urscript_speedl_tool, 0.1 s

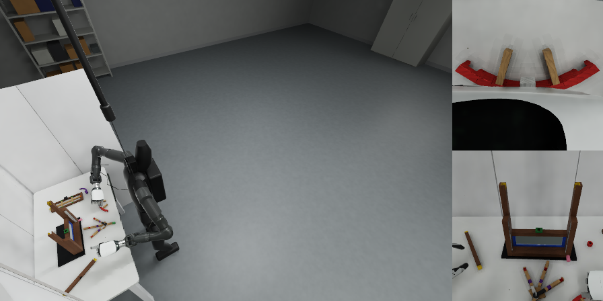R -1074 1663 976, -10 99 -9, 63 -1 -78, 17, tips -58 134 172, -53 173 165, -41 122 106, -58 127 97, -85 124 93. L -879 1522 579, -88 44 17, -45 -68 -58, 46, tips -5 119 188, -5 185 181, 5 124 115, 24 130 113, 45 130 116. Camera 1692, 0 72 70, 100 0 0

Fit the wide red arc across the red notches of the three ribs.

speedl(in_tool([-0.008, 0.004, -0.082, 0.01, 0.02, -0.03]), a=5) # right
rq_move(255) # right
set_thumb([0.000, 0.000, 0.000]) # right
set_index([0.000, 0.000, 0.000]) # right
set_middle([0.000, 0.000, 0.000]) # right
set_ring([0.000, 0.000, 0.000]) # right
set_little([0.000, 0.000, 0.000]) # right
speedl(in_tool([0.000, 0.000, 0.000, 0.00, 0.00, 0.00]), a=5) # left
rq_move(120) # left
set_thumb([0.000, 0.000, 0.000]) # left
set_index([0.000, 0.000, 0.000]) # left
set_middle([0.000, 0.000, 0.000]) # left
set_ring([0.000, 0.000, 0.000]) # left
set_little([0.000, 0.000, 0.000]) # left
